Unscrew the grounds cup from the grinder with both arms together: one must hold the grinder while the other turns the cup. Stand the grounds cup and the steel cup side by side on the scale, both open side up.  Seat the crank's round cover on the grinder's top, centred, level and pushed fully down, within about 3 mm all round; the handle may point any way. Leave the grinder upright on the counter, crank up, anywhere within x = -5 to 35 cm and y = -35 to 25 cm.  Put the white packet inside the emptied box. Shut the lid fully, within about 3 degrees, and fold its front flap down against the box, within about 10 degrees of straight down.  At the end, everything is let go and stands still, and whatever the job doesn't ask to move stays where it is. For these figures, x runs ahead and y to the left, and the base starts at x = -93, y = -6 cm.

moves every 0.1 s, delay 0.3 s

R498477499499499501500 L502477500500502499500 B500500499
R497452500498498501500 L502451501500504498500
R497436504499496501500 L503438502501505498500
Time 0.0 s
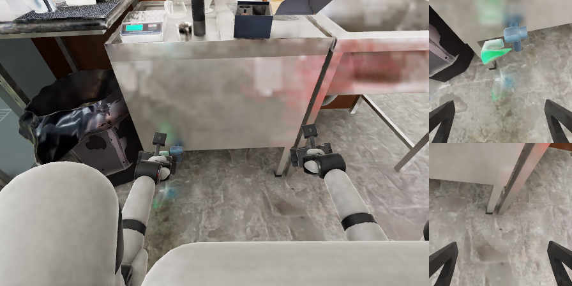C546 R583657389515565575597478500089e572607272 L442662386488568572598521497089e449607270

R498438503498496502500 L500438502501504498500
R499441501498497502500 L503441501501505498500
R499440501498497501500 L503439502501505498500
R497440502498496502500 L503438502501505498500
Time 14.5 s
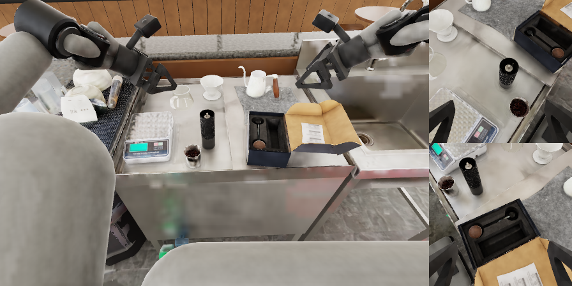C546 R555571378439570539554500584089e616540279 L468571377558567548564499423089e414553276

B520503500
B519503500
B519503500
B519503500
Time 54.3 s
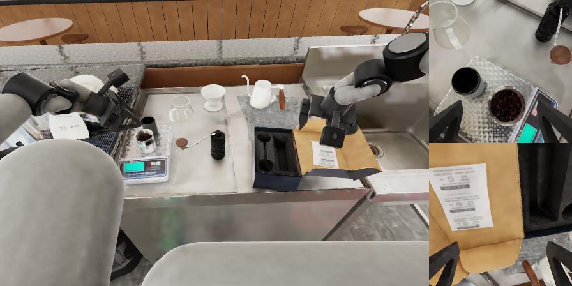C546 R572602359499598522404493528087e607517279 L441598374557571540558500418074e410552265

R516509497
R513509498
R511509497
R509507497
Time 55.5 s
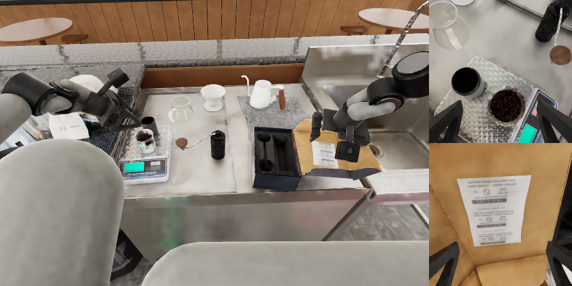C546 R579611356498598521403493525087e609519278 L441598374557571540558500418074e410552265

R502499503
R502499502
hold
hold
hold
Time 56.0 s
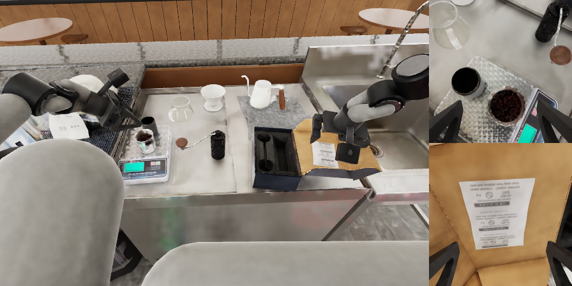C546 R579611356498598521403493525087e609520278 L441598374557571540558500418074e410552265

R500506501
R500513501500499500500
R500514500
R499511499
R499506500
R500505500
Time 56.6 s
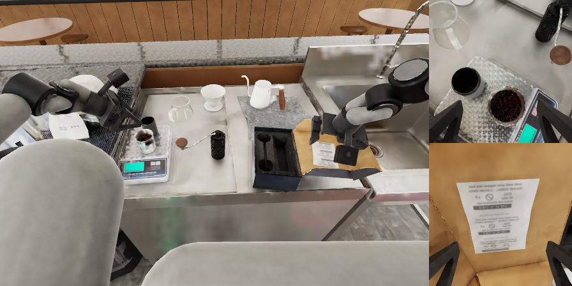C546 R579615357498598521403493524087e609521278 L441598374557571540558500418074e410552265

R500504500
R500503500
R498503501
R496502501
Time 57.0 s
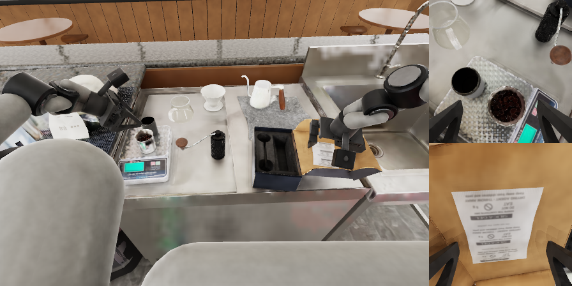C546 R579617357498598521403493524087e609523279 L441598374557571540558500418074e410552265

R493502502
R491501501
R488501501
R489501500
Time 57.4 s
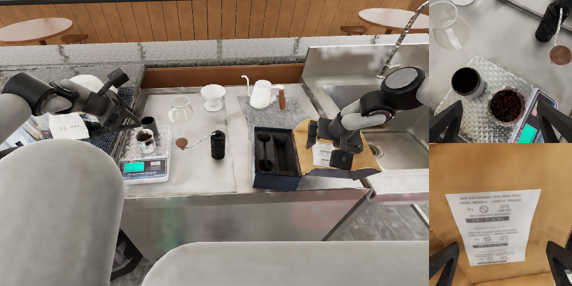C546 R578617357498598522403492524087e609523280 L441598374557571540558500418074e410552265

R489501501
R488500500
R487500500
R487500500
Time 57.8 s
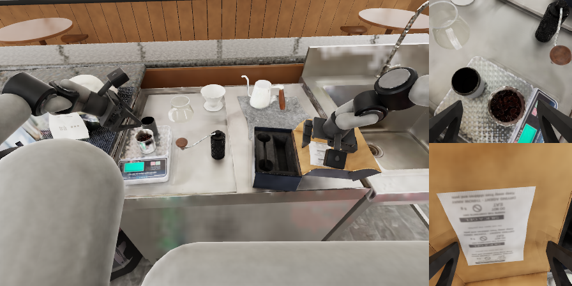C546 R575618358498598522404493525087e608524281 L441598374557571540558500418074e410552265

R488501501
R488501500
R488502500
R489502499
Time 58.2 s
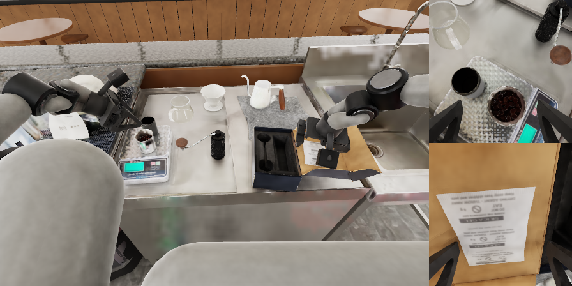C546 R570618359498598522403492525087e607525283 L441598374557571540558500418074e410552265

R492503498500500500495
R496503498500500500495
R498504497499500500495
R499504498499499500495
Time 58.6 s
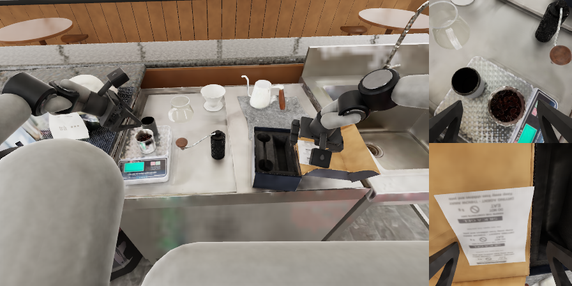C546 R567618360498597523404492525085e606525284 L441598374557571540558500418074e410552265

R499503498499499500495
R498502498500500500495
R498500499500500500495
R500501499500500500495
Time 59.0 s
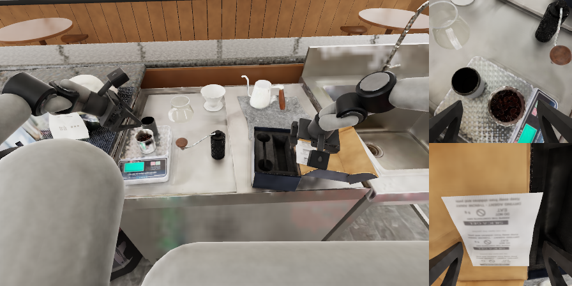C546 R566620359498597522403492525077e606526284 L441598374557571540558500418074e410552265

R500500499500500500495
R500500499499500500495
R500500499499500500495
R499500499500499500495
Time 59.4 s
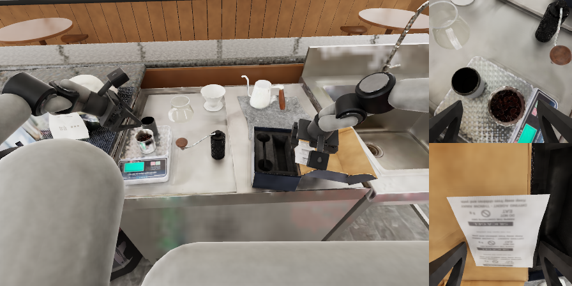C546 R566620359498597522404492525070e606526284 L441598374557571540558500418074e410552265

R498500499500499500495
R499500499500500500495
R499496499500500500507
R499492498
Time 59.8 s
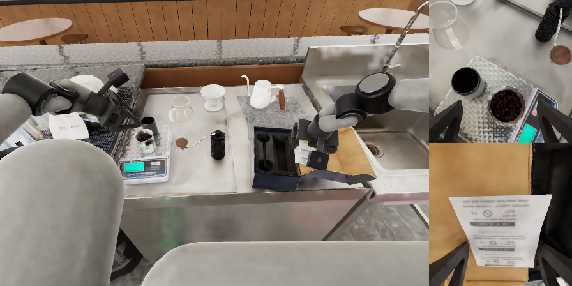C546 R566620359498597522404492525067e606526284 L441598374557571540558500418074e410552265

R499489499
R500487499
R502491499
R501495499
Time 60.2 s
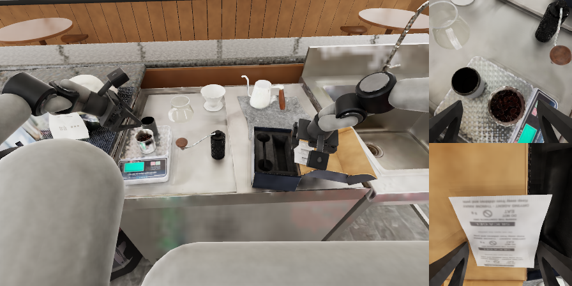C546 R566619359497597523404491525067e606525284 L441598374557571540558500418074e410552265

R501498498
R500499498
R500498498
R500498498
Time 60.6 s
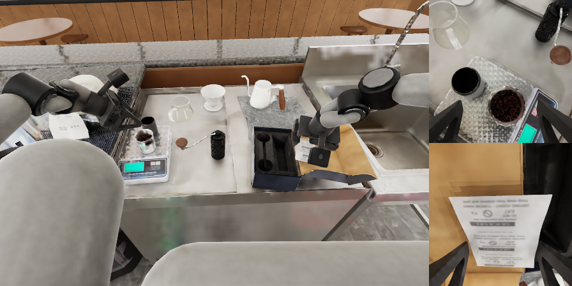C546 R566617359497597523404491525067e606525284 L441598374557571540558500418074e410552265

R500498499
R500498499
R501498498
R501498498
R500498499
R500498499
R501498498
R490496502499499498500
R478493505498499497500
R466493509498499497500
R462494513500499497500
R478496509
R479497508499500498500
R475498510499501496500
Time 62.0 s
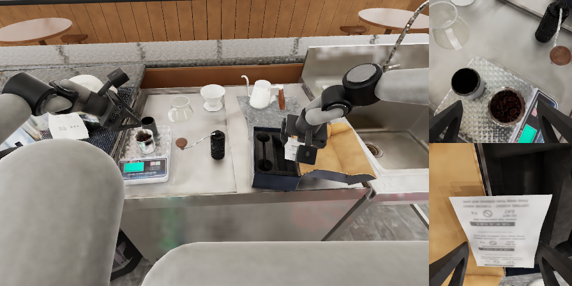C546 R555616361501598520403496524067e602526289 L441598374557571540558500418074e410552265

R476497509
R480501504
R486504505499500498500
R492509505
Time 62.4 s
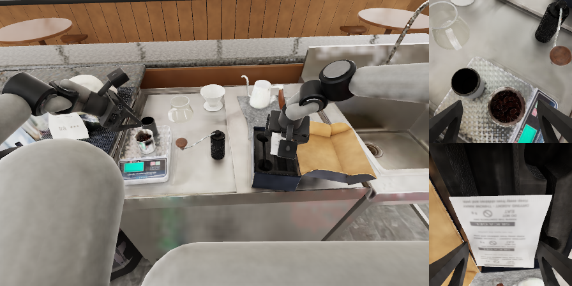C546 R545616364503598520403499523067e597528294 L440598374557571540558500418074e410552265

R494513501
R501511500
R503508501
R501502502
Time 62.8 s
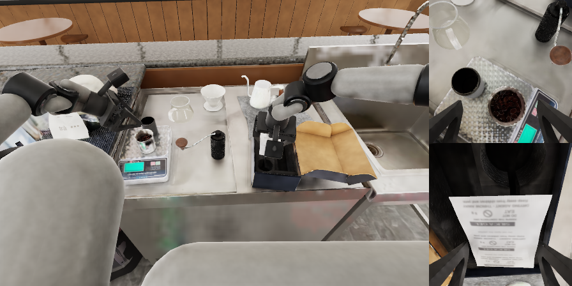C546 R541619365505598519403500523067e594531297 L440598374557571540558500418074e410552265

hold
hold
hold
hold
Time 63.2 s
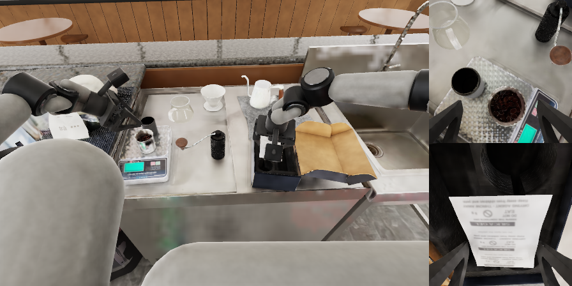C546 R542621365505598519403501523067e594532298 L440598374557571540558500418074e410552265

R500500501501500500514
R500500501501500500509
hold
hold
hold
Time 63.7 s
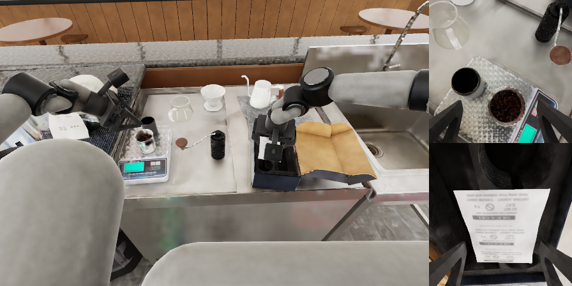C546 R542621366505598520403500524078e594532298 L440598374557571540558500418074e410552265

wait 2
R501487499499501501500
R502475498499502502500
R506472498499506507495
R509475498499509511495
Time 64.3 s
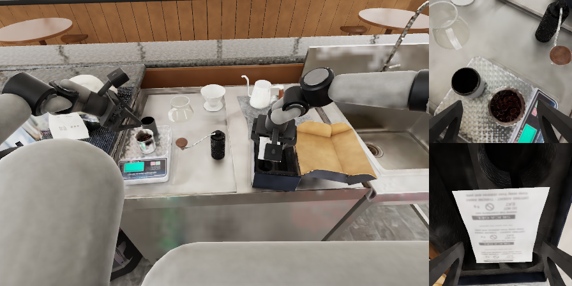C546 R542619365504598518403499525077e595531296 L440598374557571540558500418074e410552265

R512482497499511513495
R512483497499512514495
R510482496499512515495
R510484495498512515495
